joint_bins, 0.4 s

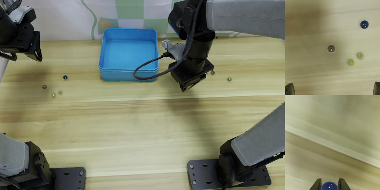R joints 19 89 57 -60 0 -7, 234 -149 69, -3 -1 -100, 43 -90 0, 14. L joints 12 90 75 -67 2 16, 298 283 144, 13 -2 -99, -9 -100 0, 65. Camera -87 6 548, 53 -5 -85, -6 -100 2

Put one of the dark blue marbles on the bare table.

171 128 131 124 129 164 24 125 151 128 129 123 134 142
